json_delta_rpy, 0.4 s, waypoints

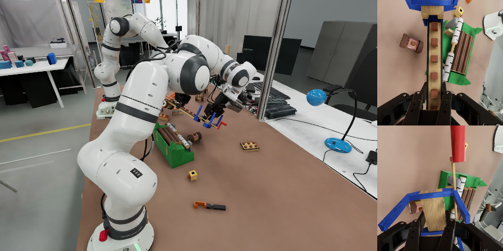R 466 -139 192, -58 14 -81, -80 -29 52, 44. L 374 45 198, -43 -35 -83, -75 -38 54, 32. Camera 53 -936 716, 30 79 -53, 93 -36 0

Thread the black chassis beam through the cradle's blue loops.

{"right": {"position": {"x": -1.4, "y": 2.0, "z": 0.7}, "rotation": {"roll": 0.5, "pitch": -0.1, "yaw": -0.1}, "grip": 0.05}, "left": {"position": {"x": 5.0, "y": -8.6, "z": 0.5}, "rotation": {"roll": 0.8, "pitch": -0.8, "yaw": 0.6}, "grip": 0.00}}
